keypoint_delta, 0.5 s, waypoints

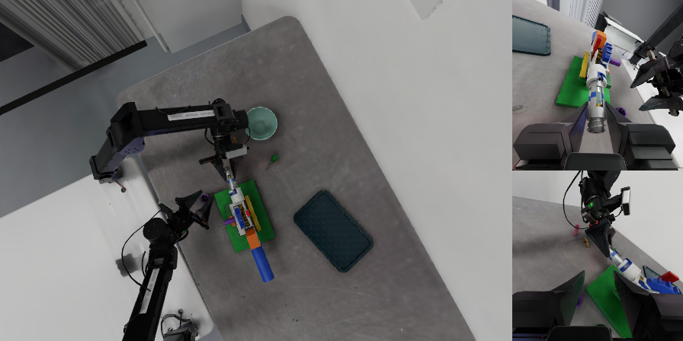R -165 830 5, 57 38 72, 80 -43 -41, 49. L -91 846 71, 13 46 -88, -86 -38 -33, 27. Camera 936, 0 99 11, 100 0 0

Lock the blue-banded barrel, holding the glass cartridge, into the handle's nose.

R500501499501500501507496495 L505499489525508507479488489
